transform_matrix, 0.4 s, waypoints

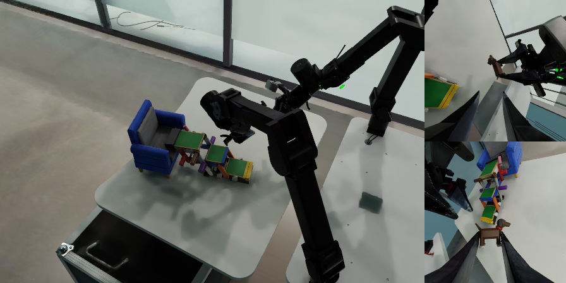R 312 -99 145, 48 69 -55, 47 -73 -50, 39. L 327 -23 172, -28 -69 -67, -48 -51 72, 40. Camera 58 757 1024, 32 -58 -75, -88 -48 0
right matrix: 0.743 0.469 0.477 0.312 0.018 -0.727 0.687 -0.099 0.669 -0.502 -0.548 0.145; gripper: 0.039
left matrix: 0.832 -0.475 -0.285 0.327 -0.524 -0.506 -0.685 -0.023 0.182 0.720 -0.670 0.172; gripper: 0.040

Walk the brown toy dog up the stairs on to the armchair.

right matrix: 0.744 0.468 0.476 0.312 0.018 -0.727 0.686 -0.099 0.667 -0.502 -0.550 0.145; gripper: 0.000
left matrix: 0.937 -0.012 -0.349 0.337 -0.304 -0.516 -0.801 -0.039 -0.171 0.856 -0.487 0.170; gripper: 0.039
